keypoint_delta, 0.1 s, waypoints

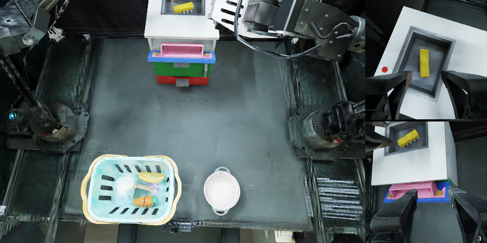R 95 400 391, -25 69 68, 93 36 -2, 39. L -26 452 548, 49 86 15, 28 1 -96, 42. Camera 777, -1 94 34, 100 1 0

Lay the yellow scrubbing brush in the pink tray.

R511486491481490497487501501 L497499501501498507502497498
